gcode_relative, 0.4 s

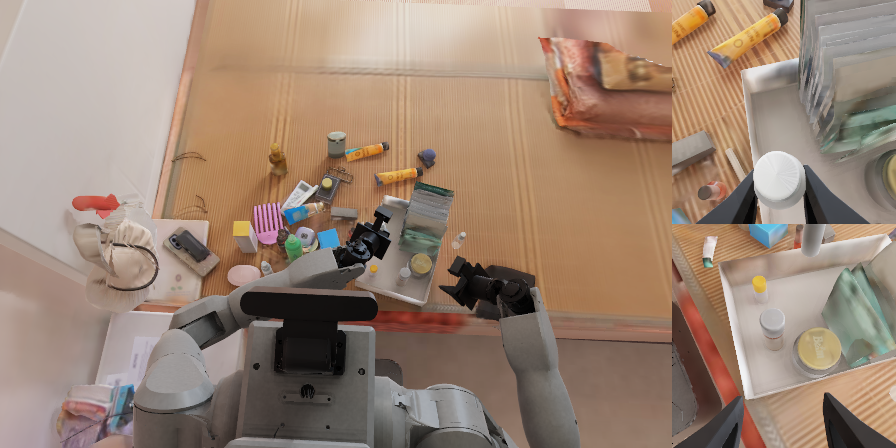R 359 -319 198, 36 60 -71, 86 -50 1, 49. L 507 -140 162, 66 -35 -67, -47 -88 0, 27. Camera 21 -38 1378, 38 2 -93, 5 -100 0

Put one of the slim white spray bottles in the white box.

T1 G91 G1 X0.0 Y0.0 Z0.0 A0.0 B0.0 C0.0 S50.0
T2 G91 G1 X-7.7 Y-23.9 Z-34.8 A0.1 B0.2 C0.0 S0.0
